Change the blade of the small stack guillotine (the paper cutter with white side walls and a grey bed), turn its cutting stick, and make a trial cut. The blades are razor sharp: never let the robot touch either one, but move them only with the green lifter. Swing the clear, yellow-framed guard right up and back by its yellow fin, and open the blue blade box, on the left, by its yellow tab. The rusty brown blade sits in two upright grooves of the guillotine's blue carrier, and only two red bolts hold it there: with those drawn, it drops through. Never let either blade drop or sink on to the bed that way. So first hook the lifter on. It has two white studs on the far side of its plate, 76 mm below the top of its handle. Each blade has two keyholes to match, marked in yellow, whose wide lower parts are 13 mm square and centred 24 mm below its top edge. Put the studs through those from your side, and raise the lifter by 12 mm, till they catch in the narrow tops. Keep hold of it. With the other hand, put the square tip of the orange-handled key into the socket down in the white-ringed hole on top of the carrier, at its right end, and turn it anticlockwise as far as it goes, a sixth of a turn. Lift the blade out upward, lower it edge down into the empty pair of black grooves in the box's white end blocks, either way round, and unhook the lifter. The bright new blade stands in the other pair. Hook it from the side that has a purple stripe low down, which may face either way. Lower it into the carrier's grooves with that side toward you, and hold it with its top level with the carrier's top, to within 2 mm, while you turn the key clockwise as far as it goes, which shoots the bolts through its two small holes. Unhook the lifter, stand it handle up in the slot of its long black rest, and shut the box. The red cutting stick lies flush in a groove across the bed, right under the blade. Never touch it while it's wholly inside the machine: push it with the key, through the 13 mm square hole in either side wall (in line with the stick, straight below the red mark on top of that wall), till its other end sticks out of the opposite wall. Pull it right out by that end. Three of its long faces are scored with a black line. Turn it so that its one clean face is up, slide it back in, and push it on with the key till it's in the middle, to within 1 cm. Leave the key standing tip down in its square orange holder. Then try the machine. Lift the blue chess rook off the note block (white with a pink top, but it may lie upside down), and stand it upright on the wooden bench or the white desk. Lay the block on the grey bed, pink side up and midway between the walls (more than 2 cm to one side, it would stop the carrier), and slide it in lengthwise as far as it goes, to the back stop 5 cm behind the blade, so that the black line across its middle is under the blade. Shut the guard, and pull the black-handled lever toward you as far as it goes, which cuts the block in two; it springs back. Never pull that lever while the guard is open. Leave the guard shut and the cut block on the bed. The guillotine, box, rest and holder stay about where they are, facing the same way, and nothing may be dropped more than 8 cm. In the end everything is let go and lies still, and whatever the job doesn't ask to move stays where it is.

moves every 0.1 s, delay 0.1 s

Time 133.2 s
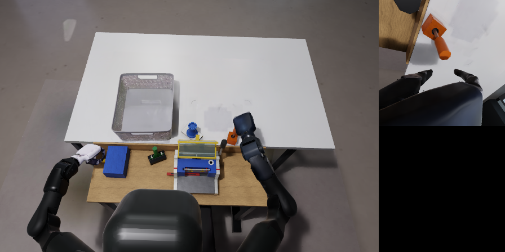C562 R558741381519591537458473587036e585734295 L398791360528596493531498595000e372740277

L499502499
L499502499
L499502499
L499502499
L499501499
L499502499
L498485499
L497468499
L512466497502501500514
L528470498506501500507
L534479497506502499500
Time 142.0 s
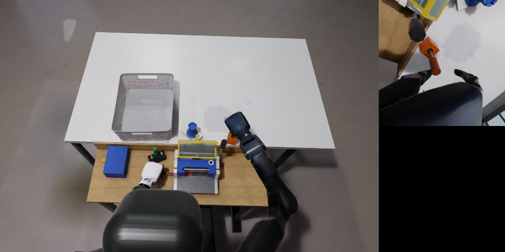C562 R545736377501594534443473578037e585731297 L468795344515597518527479594013e429776255

R471493486496487508500 L468500500502498508492
R477494489498490506500e502494502 L472502500502499507492
R478494488497491506500e503493502 L469502499501499504492
R475495483494488508500 L464501499e479498494
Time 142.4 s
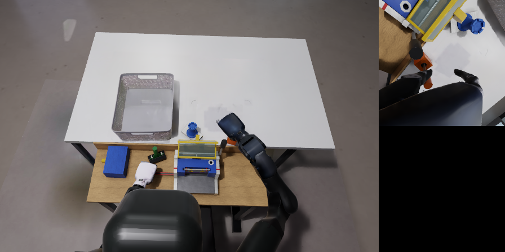C562 R534735372486595527434470569037e585730297 L459795344508598520528478594013e423775254

R483493488497491506500 L466501500
R483494485496492507500 L466495501500497503492
R478494478493490509500 L458489501500496504492
R483497483494492506500 L458489502500495505491
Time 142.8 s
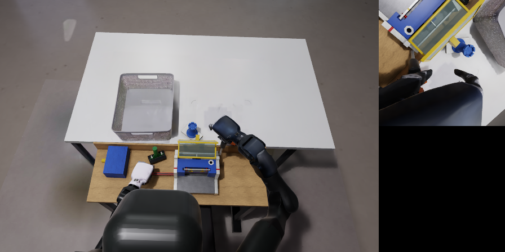C562 R527733366473594519429467563037e586730298 L457794343512598518532479592014e419775254

R487498486495495505500e504496500 L462478504502493505490
R486497483493494507500e504496499 L477466503503496503500
R486497481492494507500 L504458501504501500500
R493497490496497504500 L504469503504501499500
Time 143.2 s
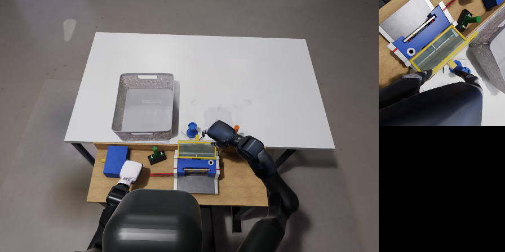C562 R520732359463593507426466559037e586729298 L445787343504598518527481594000e413774254

R500500500500500500500 L500500500500500500500
R500500500500500500500 L500500500500500500500
L500497500
L501493502
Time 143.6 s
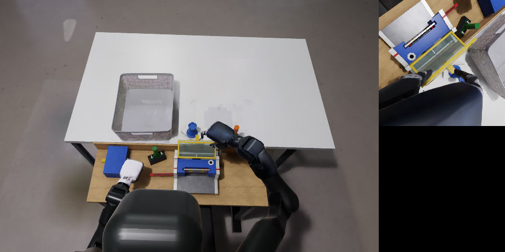C562 R519732357461592505426466558037e586729298 L446783342505598519528480594000e413773256

L500496502
L500497502
L500498501
hold
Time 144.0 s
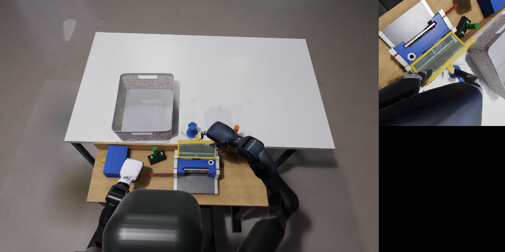C562 R519732357461592504426466558037e586729298 L446782343505598520528480594000e414773256

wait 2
L512504498500499497517
L521508497501498495517
L522508496500499495511
L519511495499499496517
